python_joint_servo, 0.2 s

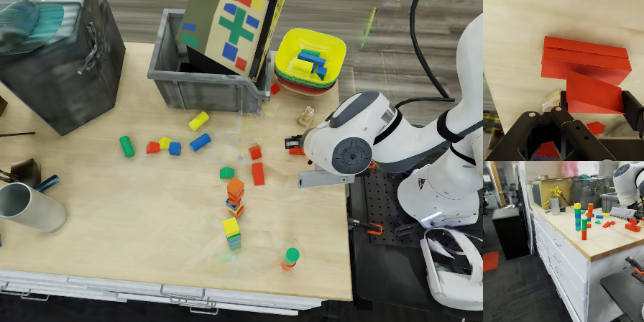R joints -4 -11 2 -161 -63 140 130, 369 -112 58, 10 -58 -81, 99 17 0, 57. Camera 508 364 824, 4 -45 -89, -100 -8 0
arm.servo_j([-0.077, -0.190, 0.038, -2.810, -1.100, 2.440, 2.264])
arm.gripper.move(0.057)

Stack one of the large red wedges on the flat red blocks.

arm.servo_j([-0.079, -0.181, 0.040, -2.809, -1.107, 2.446, 2.271])
arm.gripper.move(0.017)
